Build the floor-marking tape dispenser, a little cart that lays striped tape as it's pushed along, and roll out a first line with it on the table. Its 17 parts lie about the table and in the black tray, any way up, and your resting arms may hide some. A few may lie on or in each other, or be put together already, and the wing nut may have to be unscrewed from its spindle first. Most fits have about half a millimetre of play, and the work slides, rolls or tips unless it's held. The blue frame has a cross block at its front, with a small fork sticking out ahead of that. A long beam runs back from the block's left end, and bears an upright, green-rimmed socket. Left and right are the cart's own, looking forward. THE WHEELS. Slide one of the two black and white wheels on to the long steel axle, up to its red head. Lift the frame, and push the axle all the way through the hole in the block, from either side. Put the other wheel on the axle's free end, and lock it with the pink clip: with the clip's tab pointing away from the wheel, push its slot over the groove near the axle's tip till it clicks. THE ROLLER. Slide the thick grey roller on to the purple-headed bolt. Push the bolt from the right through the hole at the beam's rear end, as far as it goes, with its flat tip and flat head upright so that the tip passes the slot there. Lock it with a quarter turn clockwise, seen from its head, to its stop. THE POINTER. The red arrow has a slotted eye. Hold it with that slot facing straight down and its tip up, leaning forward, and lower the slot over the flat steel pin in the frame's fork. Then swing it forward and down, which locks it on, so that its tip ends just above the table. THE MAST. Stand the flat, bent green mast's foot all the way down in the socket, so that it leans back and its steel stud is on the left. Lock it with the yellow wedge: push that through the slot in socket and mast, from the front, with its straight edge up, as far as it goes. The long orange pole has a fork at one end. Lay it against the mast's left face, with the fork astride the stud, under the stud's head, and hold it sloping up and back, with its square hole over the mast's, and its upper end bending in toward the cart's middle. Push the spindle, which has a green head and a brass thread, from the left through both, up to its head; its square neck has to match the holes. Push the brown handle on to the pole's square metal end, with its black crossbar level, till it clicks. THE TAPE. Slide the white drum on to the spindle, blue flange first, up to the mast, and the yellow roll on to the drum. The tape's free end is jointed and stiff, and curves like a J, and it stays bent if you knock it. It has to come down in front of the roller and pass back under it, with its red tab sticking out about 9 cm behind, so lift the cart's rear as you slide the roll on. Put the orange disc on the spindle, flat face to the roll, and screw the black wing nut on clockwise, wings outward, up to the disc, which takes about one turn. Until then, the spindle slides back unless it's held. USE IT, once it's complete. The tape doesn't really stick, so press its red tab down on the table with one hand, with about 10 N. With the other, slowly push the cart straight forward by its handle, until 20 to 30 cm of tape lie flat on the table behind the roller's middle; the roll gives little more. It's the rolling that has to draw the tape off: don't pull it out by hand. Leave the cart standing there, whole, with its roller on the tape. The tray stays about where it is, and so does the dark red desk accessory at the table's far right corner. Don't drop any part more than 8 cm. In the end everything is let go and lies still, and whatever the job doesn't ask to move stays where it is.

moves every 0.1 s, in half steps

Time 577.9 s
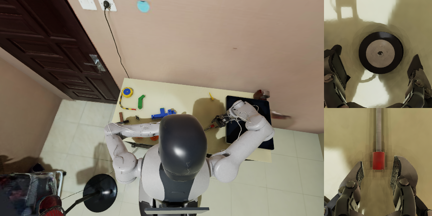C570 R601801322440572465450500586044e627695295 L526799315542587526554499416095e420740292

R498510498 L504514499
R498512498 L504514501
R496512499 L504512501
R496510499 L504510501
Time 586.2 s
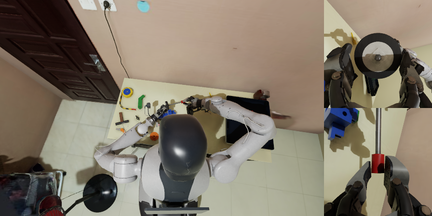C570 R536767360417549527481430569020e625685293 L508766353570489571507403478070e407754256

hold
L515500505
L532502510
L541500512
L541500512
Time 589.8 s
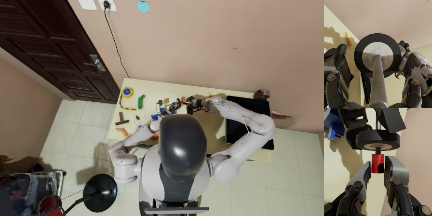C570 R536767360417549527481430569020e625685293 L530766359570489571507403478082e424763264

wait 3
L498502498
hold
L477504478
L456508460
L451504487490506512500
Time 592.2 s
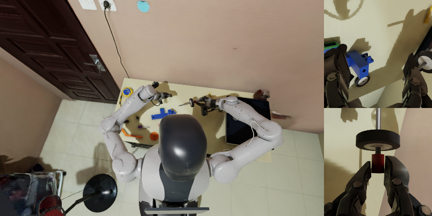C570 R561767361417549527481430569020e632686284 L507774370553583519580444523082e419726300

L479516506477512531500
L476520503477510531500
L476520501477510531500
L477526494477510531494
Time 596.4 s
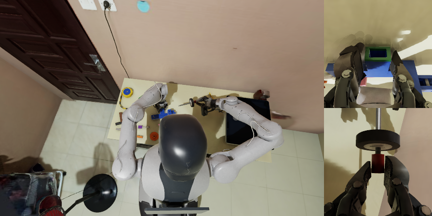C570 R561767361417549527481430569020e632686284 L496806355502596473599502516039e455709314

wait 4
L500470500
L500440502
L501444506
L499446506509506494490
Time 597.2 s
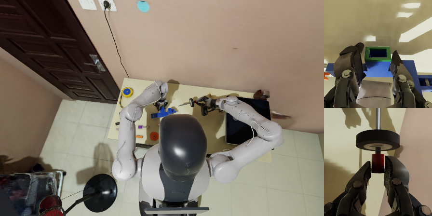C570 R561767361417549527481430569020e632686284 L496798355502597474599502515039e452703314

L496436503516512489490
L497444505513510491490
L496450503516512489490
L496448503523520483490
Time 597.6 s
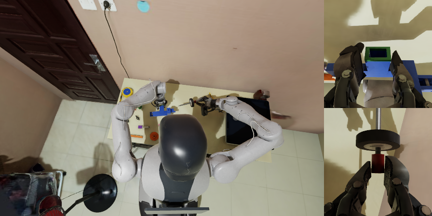C570 R561767361417549527481430569020e632686284 L496789356506598483600495507039e443695313

L493444505527522481490
L495452505527520481490
L496468501527520481490
L494476503527520483490
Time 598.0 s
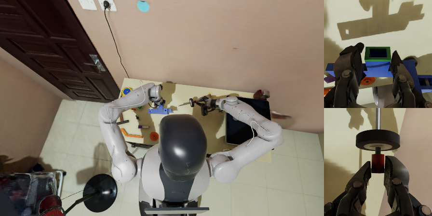C570 R561767361417549527481430569020e632686284 L495780358520598504597480487039e426689307

L494484501527522483490
L494488503527522483490
R480516500 L492494502527520481490
R459530500 L492498502527520481490
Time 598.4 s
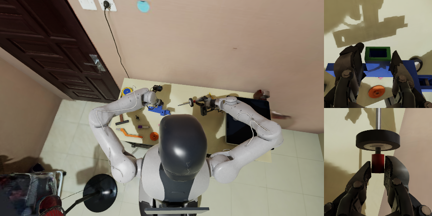C570 R559768361417549528481429568020e631686286 L494777359535592519590473466039e415689301

R446542494 L490504500525520483490
R446542494 L492504500525520483490
R446542494 L492506500525520483490
R446542494498498498490 L490508500525520483490
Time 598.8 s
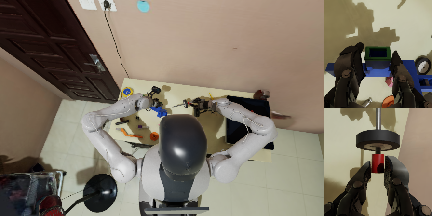C570 R550774361417549528481429568020e628689292 L494778359548583528581470449039e407692295

R446544492 L490508502525520483490
R446542492 L490506502525518483490
R448542494500498498490e461514540 L490506502525518483490
R452538495e462514536 L492508500523518483490e477532476
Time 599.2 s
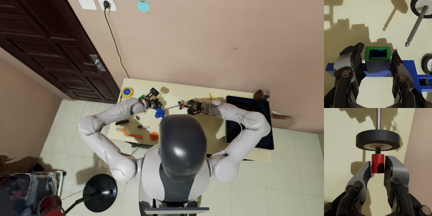C570 R538783360417549527481429568020e621692299 L493778359565568535566473430039e401697290

R467530496 L490508502514510489490e485526485
R483516497 L491504506516510489490
R496504501 L495498507525518483490
L487502507527518483490
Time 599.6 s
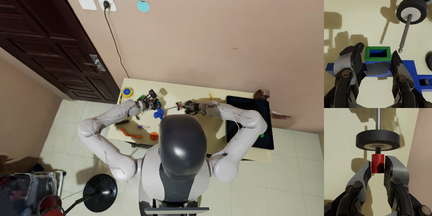C570 R535785360417550526480430568020e619693301 L493778360576555536554479419039e398702287

L485504505525518483490
L487498507525518483490
L487496507525518483490
L491492506527520483490
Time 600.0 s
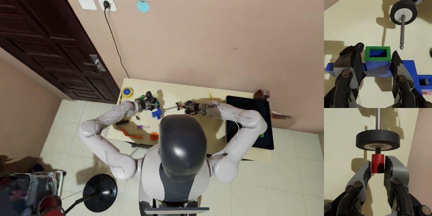C570 R536785360417550526480430568020e619693301 L491777360587538533539489409039e398706287

L493488507527520483490
L504492509516512489490
L512498510507504495490e507520507
L518496507506504497490e507516505
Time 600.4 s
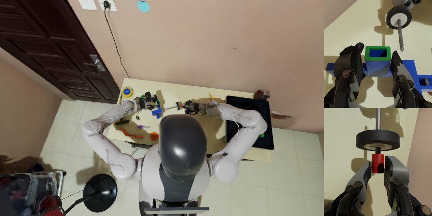C570 R536785360418550527480430568020e619693301 L492776361591528529531497405039e400710288

L511496506504502497490
L511494506504502497490
L511496506504502497490
L512496508506502497490
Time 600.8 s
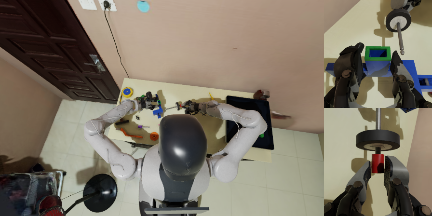C570 R536785360418550527480430568020e619693301 L494775361592527528529499404039e401712289

L509496506
L505496505
L503496504
L501496504
L500496502
L500496502
L500496502
L501496504
L501496504
L500498502
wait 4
L507498503502502498490
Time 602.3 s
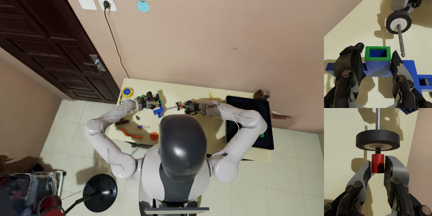C570 R536785360418550527480430568020e618693301 L495775362593525528529500404039e402712290

L511498506
L513500506499502496490
L513498504
L515500503
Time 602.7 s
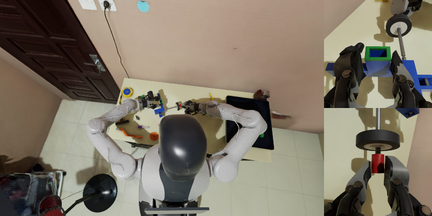C570 R536785360418550527480430568020e618693301 L497775363593523527528499404039e403713292

L515500505
L511500502
L509500502
L513500504
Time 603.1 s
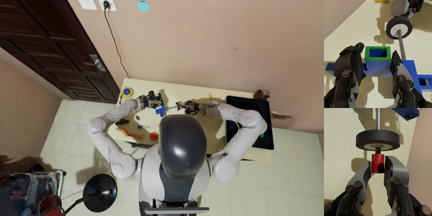C570 R536785360418550527480430568020e618693301 L499775364593523527528499404039e404713293

L511500502
L504500501
hold
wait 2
L507500503
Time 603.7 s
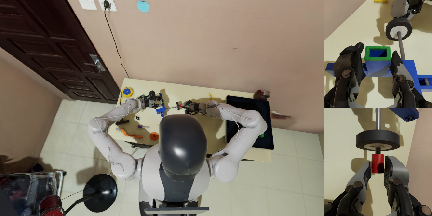C570 R536785360418550527480430568020e618693301 L500775364593523527528499404039e405714293

L511500504
L515500505
L515500505
L509500502
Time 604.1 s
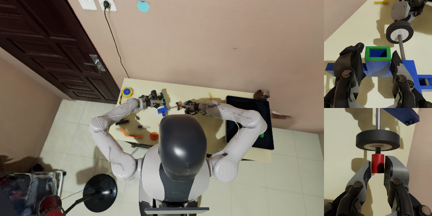C570 R536785360418550527480430568020e618693301 L503775365593523527528499404039e407714295

hold
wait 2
L505500503
L511500504
L513500504
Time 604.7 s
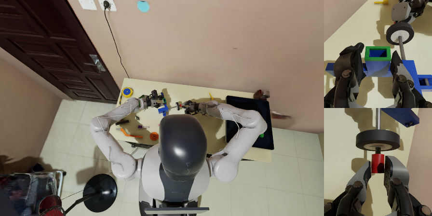C570 R536785360418550527480430568020e618693301 L504775365593523527528499404039e407714295

L513500504
L513500504
L513500504
L513500504
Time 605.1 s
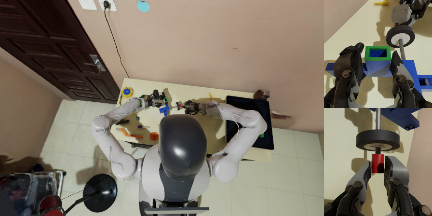C570 R536785360418550527480430568020e618693301 L507775366593523527528499404039e409715296

L513500504
L511500504
L513500504
L515500503
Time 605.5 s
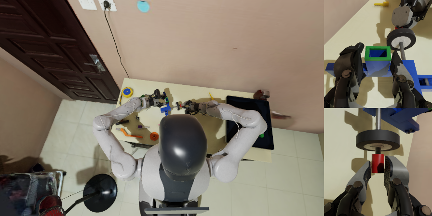C570 R536785360418550527480430568020e618693301 L509775366593523527528499404039e410715297

L513500504
L507500503
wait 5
L498498498
L493498497
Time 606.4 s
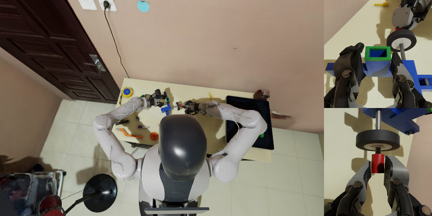C570 R536785360418550527480430568020e618693301 L510775367593524527528499404039e411715298

L497498496
L499498496
L499502496
L498504498
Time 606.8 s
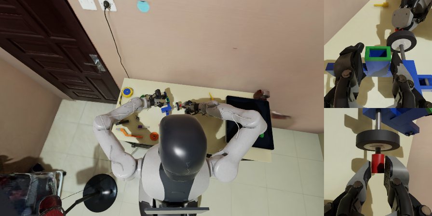C570 R535785360417550526480430568020e618693301 L510775366593523527528499404039e411715298

L496504501
L496504503
L497502505
L495500505
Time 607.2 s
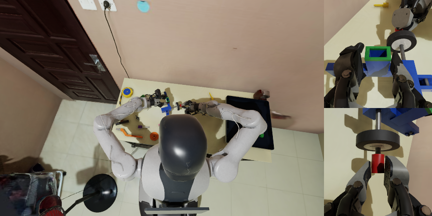C570 R535785360417550527480430568020e618693301 L510775367594523527528499404039e411715298

L496498503
L496496501
L498496498
L497496496
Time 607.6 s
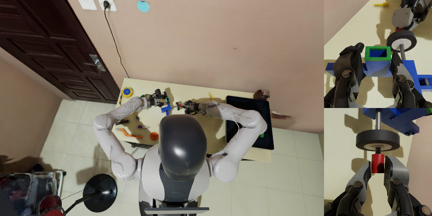C570 R535785360417550527480430568020e618693301 L510775367593524527528499404039e411715298

L499498496
L499500494
L500502498
L500502500
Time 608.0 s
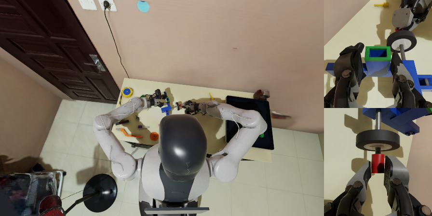C570 R535785360417550527480430568020e618693301 L510775367593523527528499404039e411715298

hold
hold
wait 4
L515500505
L532500510
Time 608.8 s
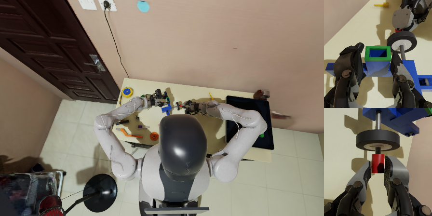C570 R536785360418550527480430568020e618693301 L512775367593524527528499404039e412715299

L543498512
L541498511
L528500509
L522500506
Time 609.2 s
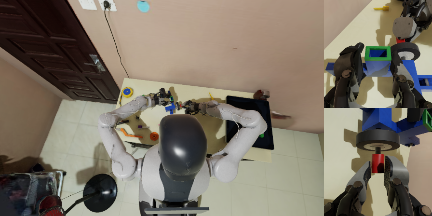C570 R536785360418550527480430568020e618693301 L519775369594523527528499404039e416717301

L520500506
L520500506
L517500505
L513500506
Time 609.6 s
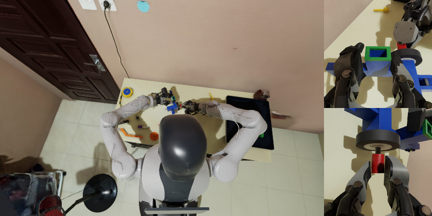C570 R536785360418550527480430568020e618693301 L522775370594523527528499404039e419717303

L513500506
L513500506
L513500504e506512501
L507500503e502512500
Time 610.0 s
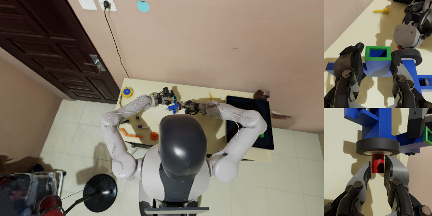C570 R536785360418550527480430568020e618693301 L525775371594523527528499404039e420718303

hold
hold
hold
R500512500498498500490 L500512502
R500526500496498503490 L500526502496500503490
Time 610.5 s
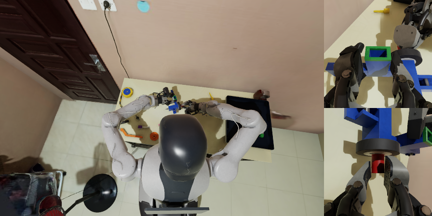C570 R536787360417550526480430569020e618694302 L525776371593523527528499404039e421719303

R500534498494500503490 L500534502494500503490
R500534498492500502490 L500534502494500503490
R500530498494500501490 L500530500
R500526498 L500526500496500501490
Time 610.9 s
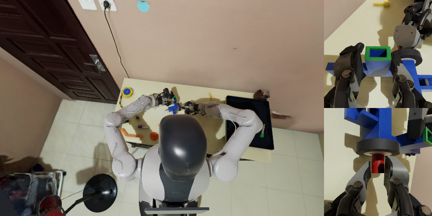C570 R535792360416549524481432571020e616698304 L525782371593526526528496404039e423722304

R502522498496500501490 L502522500496500501490
R502514498e484500511 L502514502
R500512500e482498512 L500510500498500502490
R500510498498498500490 L500510500
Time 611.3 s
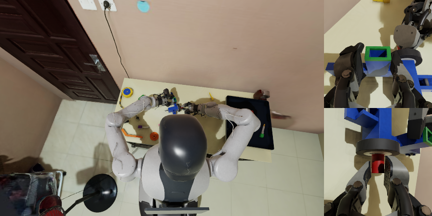C570 R535795360416549523481433572020e614699306 L525785371593527525528495404039e424723304

R500510500 L500510502498498500490
R502514498 L502514500
R500514498 L500514500498500500490
R500510498498500500490e485500509 L502510500
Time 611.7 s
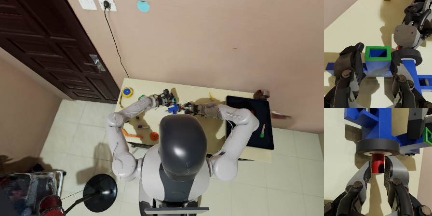C570 R536797360416549523481434573020e613701306 L525787371593527525528494404039e425724304

R500506500e485498509 L500506502
hold
hold
hold
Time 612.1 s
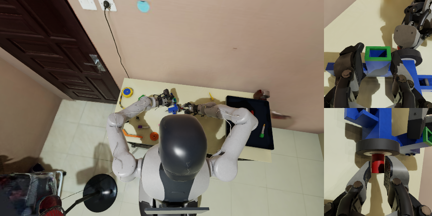C570 R536798360416549523481434573020e612700307 L525787371593527525528493404039e426725304

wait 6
L500498500498500502514
L500498500498500502514
L500498500500500500512
L499506494
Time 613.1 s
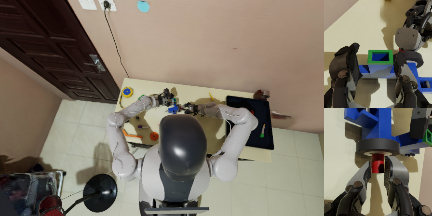C570 R536798359416549522481435573020e611700307 L525786372593528526528494404052e426724304

L499506494
L499506494
L499506494
L495504495
L493504493
L467496486
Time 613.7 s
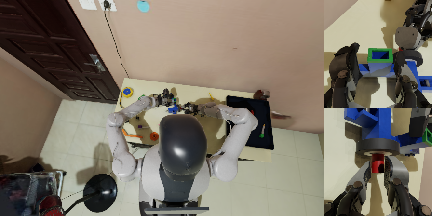C570 R536798359416549522481435573020e611700307 L524786371593527525528494404052e424724304

L443486478
L434490474510510508500
L443496468521518512500
L453500466523522514500
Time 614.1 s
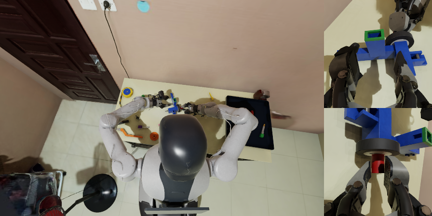C570 R536798359416549522481434573020e611700307 L513784366593531520520505402052e416719301

L457504468523524516500
L463504468526524517500e475488486
L465504468525524515500e475488485
L472500469525524514500
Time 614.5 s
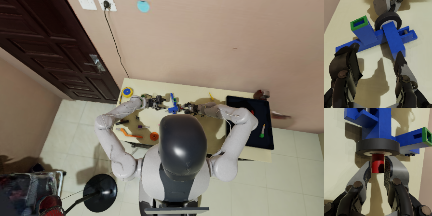C570 R536798359416549522481434573020e611700307 L505785360592538510501525403052e412716298

L477504468525524515500
L484502468525524515500
L486504468525524515500
L490502469525522515500
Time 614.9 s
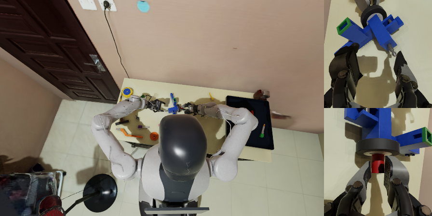C570 R536798359416549522481434573020e611700307 L502786354588547503481542411052e409711297

L492504467525522515500
L496504468526524517500
L498504468526524517500
L502502469525524515500
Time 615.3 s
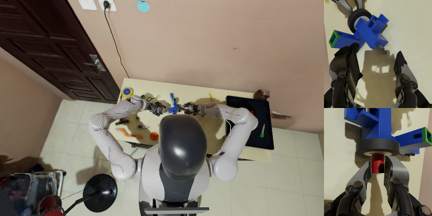C570 R536798359416549522481434573020e611700307 L502787348582557499461555426052e408707297

L502504467525524515500
L502504469525524515500e491490494
L502502469525524515500e491490494
L505500471525524515500
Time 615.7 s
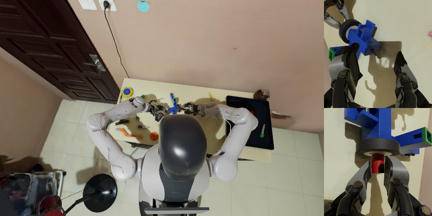C570 R536798359416549522481434573020e611700307 L502787342575566496443561445052e407704296

L504500469525524515500
L502502469525524515500
L502504469525524515500
L504504469527524515500
